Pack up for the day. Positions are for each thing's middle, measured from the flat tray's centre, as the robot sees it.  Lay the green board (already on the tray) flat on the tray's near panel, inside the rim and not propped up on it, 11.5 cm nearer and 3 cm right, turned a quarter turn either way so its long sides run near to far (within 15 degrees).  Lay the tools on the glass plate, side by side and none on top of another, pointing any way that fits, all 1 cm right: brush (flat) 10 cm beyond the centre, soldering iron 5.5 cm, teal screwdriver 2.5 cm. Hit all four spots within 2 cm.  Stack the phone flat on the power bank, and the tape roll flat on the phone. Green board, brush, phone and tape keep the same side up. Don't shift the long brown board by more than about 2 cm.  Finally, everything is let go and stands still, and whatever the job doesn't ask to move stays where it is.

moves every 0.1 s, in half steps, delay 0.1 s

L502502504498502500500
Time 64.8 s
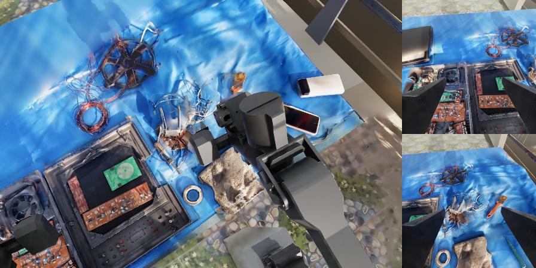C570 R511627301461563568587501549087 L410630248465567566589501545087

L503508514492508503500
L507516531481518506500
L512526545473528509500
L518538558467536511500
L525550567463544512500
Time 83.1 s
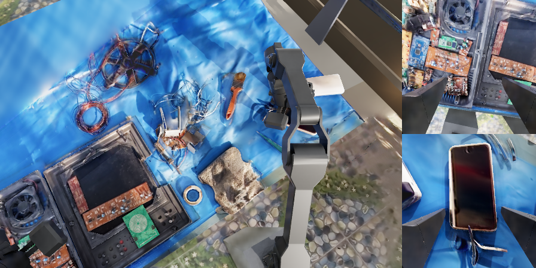C570 R570694332538591486462502407071 L411660231488597519573496569086

R500502498500500500476
R500500500500500500485
R500500500500500500485
R500500500500500500485
R506498497
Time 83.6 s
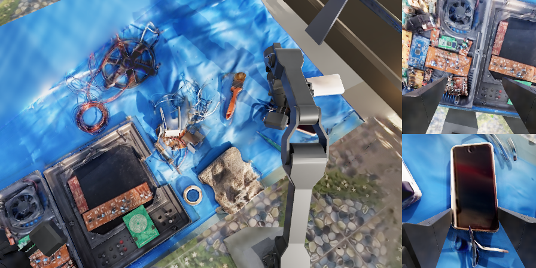C570 R570694332539591486463502407063 L411660231488597519573496569086

R508494497
R513492493
R517490494
R513480495
R508472497
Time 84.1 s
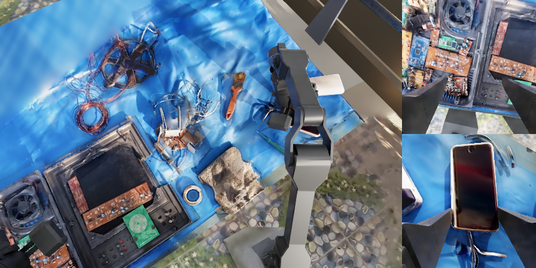C570 R573692331538591486462502407063 L411660231488597519573496569086

R504480498
R502480498
R502476498
R502476502
R502476498
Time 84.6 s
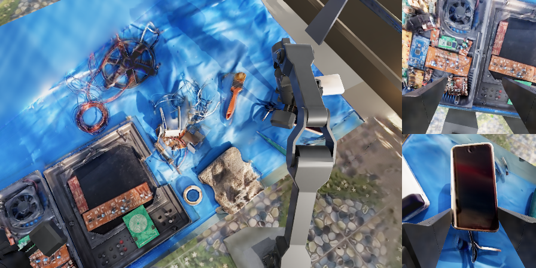C570 R573686330538591486462501407063 L411660231488597519573496569086

R500474498
R500480500
R500488500
hold
hold
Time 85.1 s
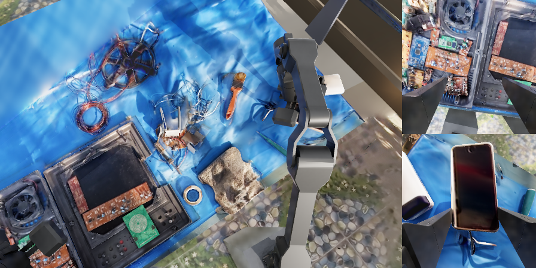C570 R573683330538591486462502407063 L411660231488597519573496569086

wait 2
R504500504500498500490
R505500511502492502490
R510500519502482502490
R516500526502474504490
R522498536504468504490
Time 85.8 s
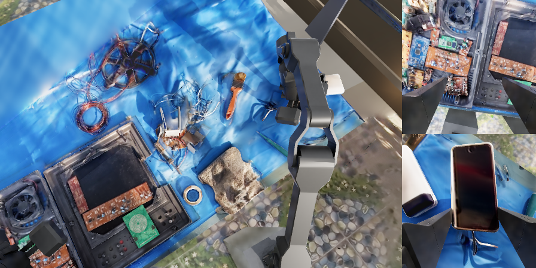C570 R575683334538592491473502404063 L411660231488597519573496569086

R526498541504462502490
R528496545504458500490
R529494547504456498490
R532492545502456496490
R534488544503458494490
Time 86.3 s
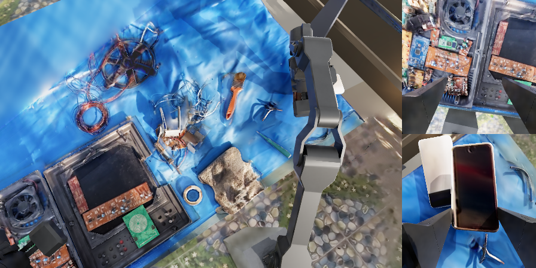C570 R582682344537593507508504400063 L411660231488597519573496569086

R532488541503460494490
R530490537503464492490
R525490531503470492490
R520490522503478494490
R511494513502488496490
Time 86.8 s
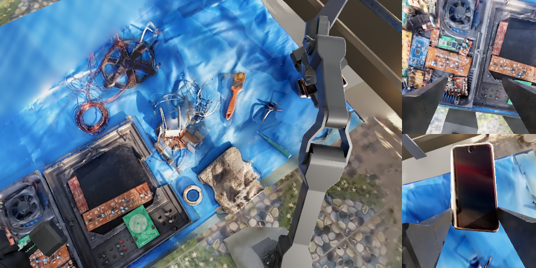C570 R589680353537591520537505407063 L411660231488597519573496569086

R504498504
hold
hold
hold
hold
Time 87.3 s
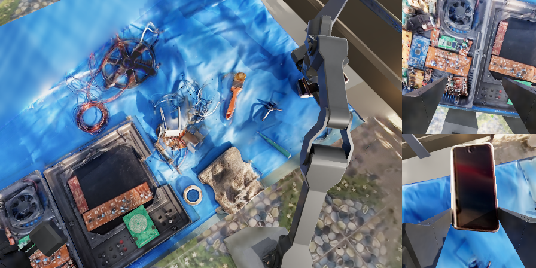C570 R590680353537590521538506408063 L411660231488597519573496569086

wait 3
R500506502
R502516504498498502490
R499520506
R499522506498500504490
R502522504
R502518504
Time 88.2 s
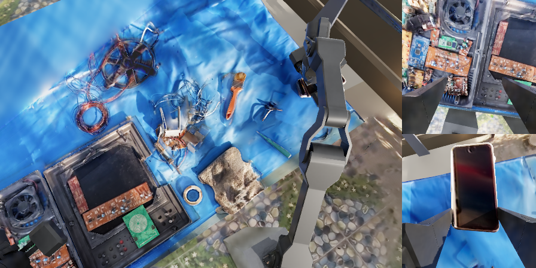C570 R590684354536591520539505408063 L411660231488597519573496569086

R502518502
R500518500
R500514500
R500512500
R500504502500500502524
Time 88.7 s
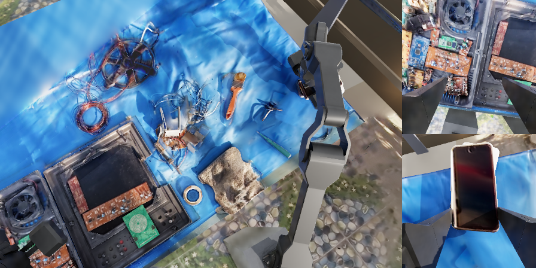C570 R590688354536591520539505408063 L411660231488597519573496569086

R500500500500500502524
R500500500500500500519
hold
hold
hold
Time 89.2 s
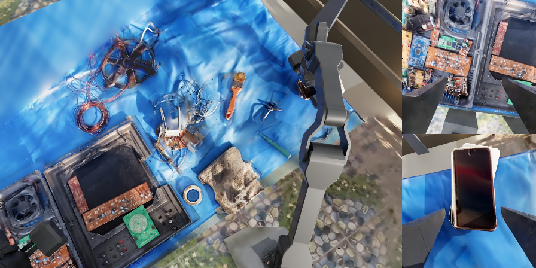C570 R590688355536591520539505408086 L411660231488597519573496569086

hold
R500494500
R500488500
R500478500502500500460
R500472500504500500460
R500480500502500500464
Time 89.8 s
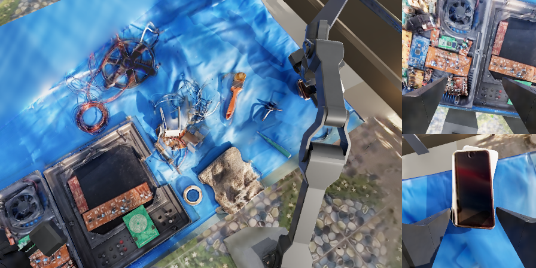C570 R590684355535591521539506408049 L411660231488597519573496569086

R500480500502500498486
R500476500504500498506
R500484498
R500492500
hold
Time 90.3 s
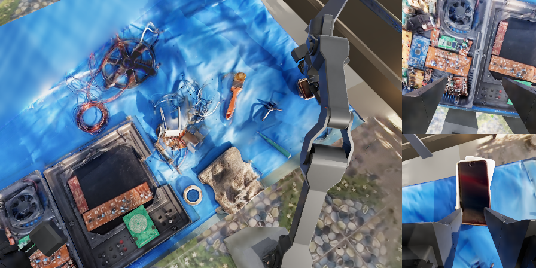C570 R590680355536590523539508408034 L411660231488597519573496569086

hold
hold
R498500500498498500500
R498500496496494500500
R495500491494488499500
R491502489492482499500
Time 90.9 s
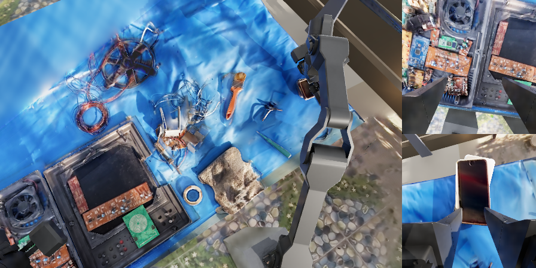C570 R590680354535591522542506409034 L411660231488597519573496569086

R487502485488476499500
R484502482486470501500
R480500478484464500500
R479502474484460498500
R477502470484456498500
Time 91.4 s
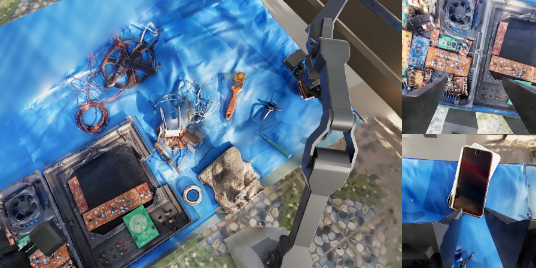C570 R586680349529593520565496424034 L411660231488597519573496569086

R475504465482454500500
R474502463482450500500
R474502459482448500500
R474504455482446500500
R471506453482444500500
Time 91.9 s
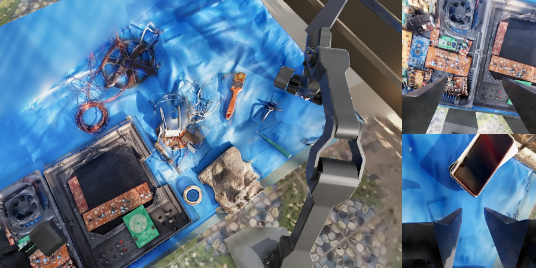C570 R579681338520597516591488460034 L411660231488597519573496569086

R471508451482442502500
R469508451484442502500
R471506449486442503500
R473508447488442503500
R471508447487444505500
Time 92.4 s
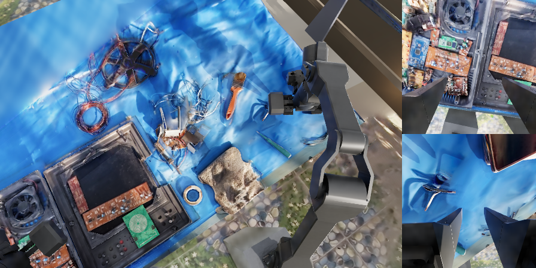C570 R572682325510599511599489510034 L411660231488597519573496569086

R473510447489446505500
R475510449492446503500
R475510449492450503500
R477508453493452505500
R480508458493458505500
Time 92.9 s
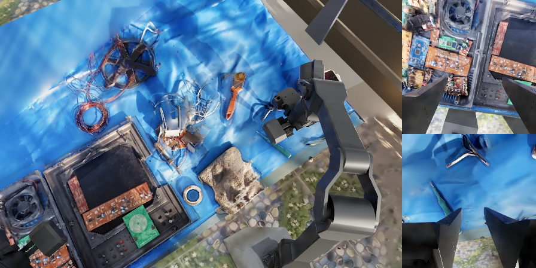C570 R566684312501600506585496553034 L411660231488597519573496569086

R480508462495462506500
R483508464496466504500
R485506468498470504500
R488504477498476504500
R492504483498484502500
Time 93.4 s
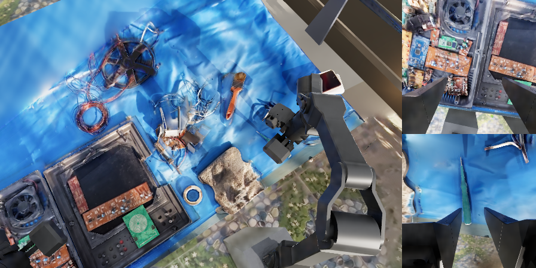C570 R562685304495600502567502574034 L411660231488597519573496569086

R495502491500490500500
R496502496
R498500498
hold
hold
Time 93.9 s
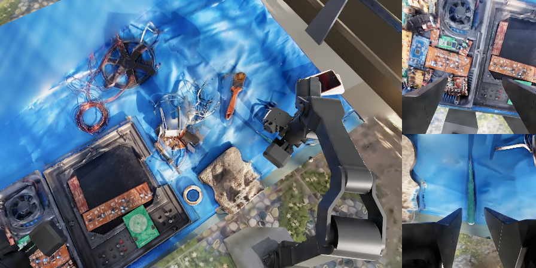C570 R561685303495600502564502577034 L411660231488597519573496569086

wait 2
R500510498
R500518500500502500500
R498522498
R498522498498502502500
R500522500
R500522500
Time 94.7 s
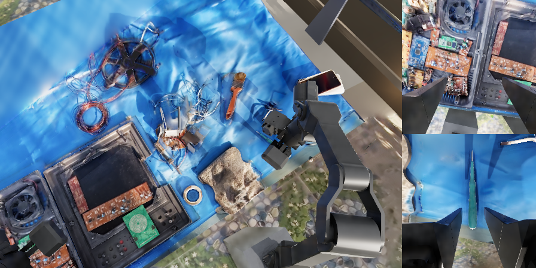C570 R561690302494600501564503577034 L411660231488597519573496569086

R500520500
R500518502
R500512502
R500508500
R500504498500502500467
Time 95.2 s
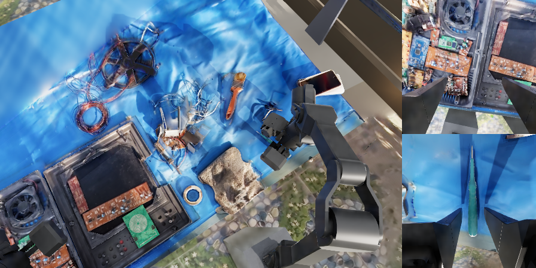C570 R561694303494600501564503577034 L411660231488597519573496569086

R500502500500500500467
R500500502502500500482
R500500500500500500491
R502500500500500500491
R500500502500500500491
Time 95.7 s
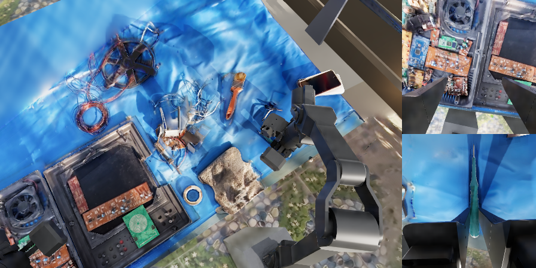C570 R561694302494600502565503576010 L411660231488597519573496569086

R500494500
R500488500
R500480500
R500474500
R500472500
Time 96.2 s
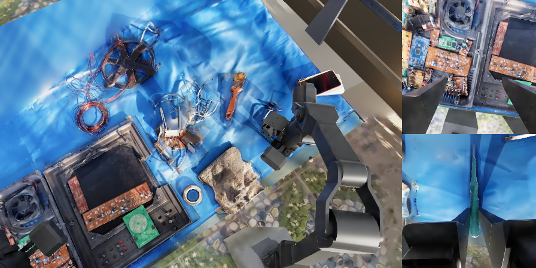C570 R561691302494600501565503576010 L411660231488597519573496569086

R500472500
R500472498
R500472498
R500472498
R500472500
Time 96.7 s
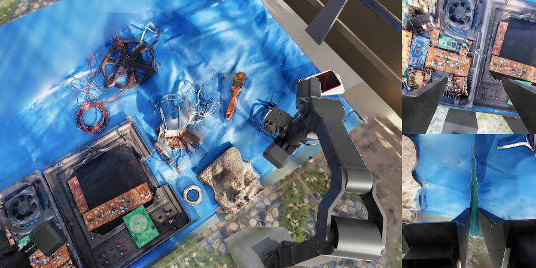C570 R561684302494600501565503576010 L411660231488597519573496569086

R500482500
R500494500
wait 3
R494498503502498500491
R477496514502492500491
R449492527502482500491
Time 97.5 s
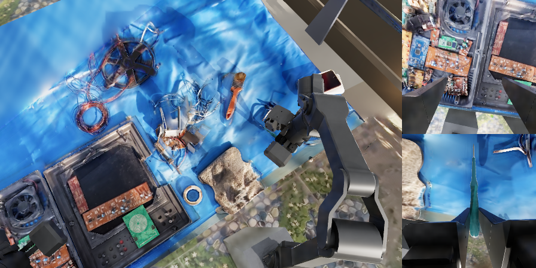C570 R560682303494600502563502577010 L411660231488597519573496569086

R420490540502474500491
R393490544502466498491
R369488541502460498491
R344490533502456500491
R323492518502452500491
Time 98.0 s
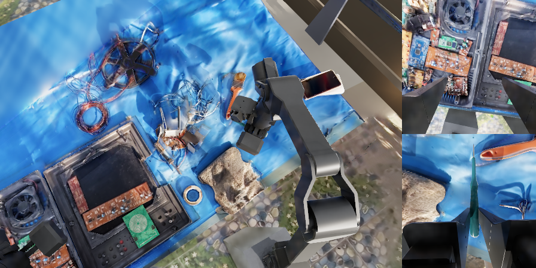C570 R532679314494600502536500593010 L411660231488597519573496569086

R307494501502448500491
R299494476502446500491
R298498452502448500491
R302500428504448502491
R314502411504450502491
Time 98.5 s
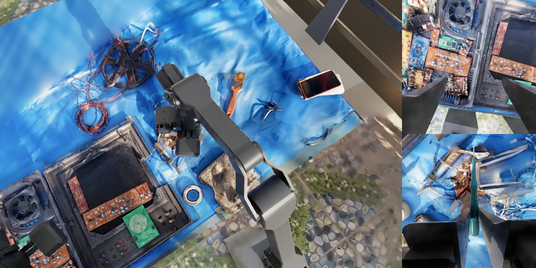C570 R482679307492600501491498600010 L411660231488597519573496569086

R333504397502454500491
R356504391502458500491
R382506394502464502491
R409508406502470502491
R437506427500478500491
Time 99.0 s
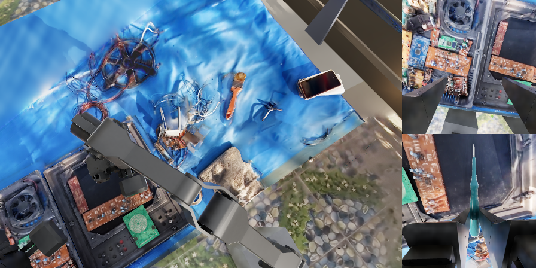C570 R448681281491600500457496590010 L411660231488597519573496569086

R464502456500486500491
R488502483
hold
hold
hold
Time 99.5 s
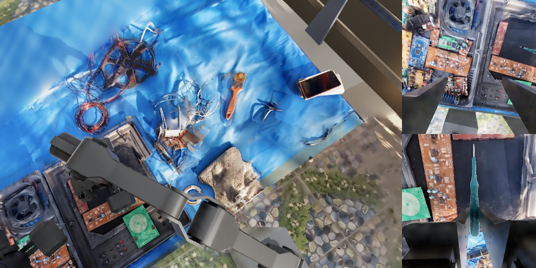C570 R443681276491600499452496588010 L411660231488597519573496569086

hold
R500508498498500498491
R498518496
R498524496496500496491
R500526498
R498524498498500496491
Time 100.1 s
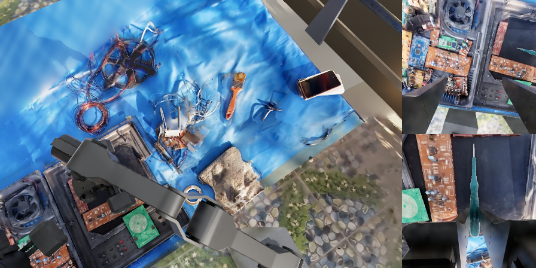C570 R444685275493600497452499588010 L411660231488597519573496569086

R498526496496502496491
R498522498496502496491
R500524498
R498520500498500498491
R500520500
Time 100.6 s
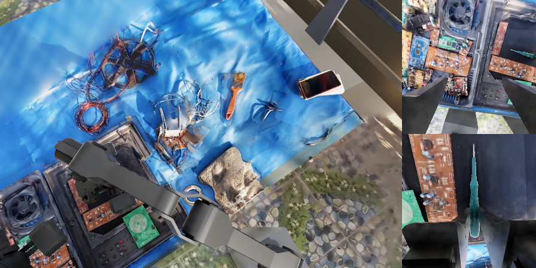C570 R443691275496600496452502588010 L411660231488597519573496569086

R498514500
R502510498
R500504500500500498516
R502504500500500498516
R500502500500500500515
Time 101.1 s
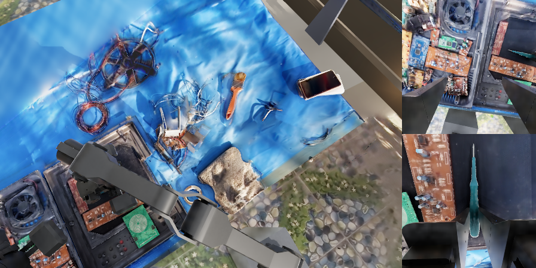C570 R443693274497600495452503588029 L411660231488597519573496569086

hold
hold
hold
hold
hold
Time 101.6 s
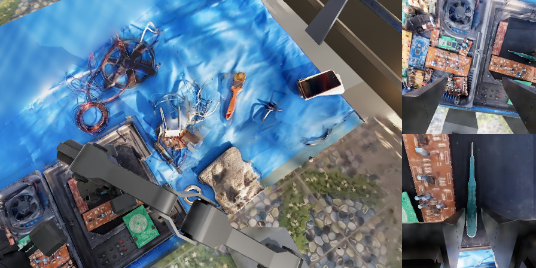C570 R443693274497600495452503588025 L411660231488597519573496569086

R500494500
R500488500
R500480500
R500476500502500504500
R500476500
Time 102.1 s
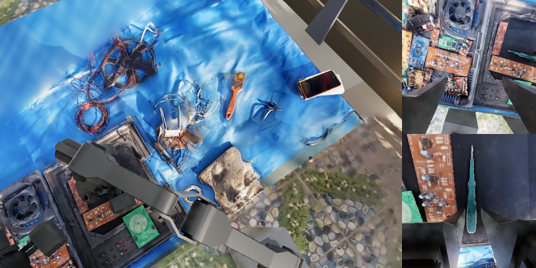C570 R443690274496600495452502588025 L411660231488597519573496569086

R500476500502500504500
R500476500502500504500
R500476500502500504500
R500486500
R500496500
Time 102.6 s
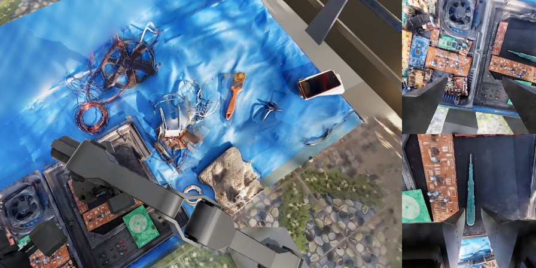C570 R443684274493600497452499588025 L411660231488597519573496569086

hold
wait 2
R502498504502504500500
R507498511502514502500
R518496522500528502500
R527494531500540504500
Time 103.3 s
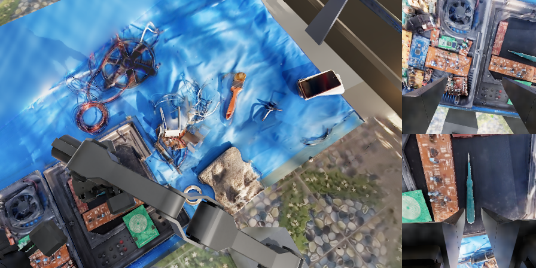C570 R444684276492600498460499592025 L411660231488597519573496569086

R536492538501550506500
R542492542501560508500
R548492543501566510500
R556492542499570510500
R560492540499570510500
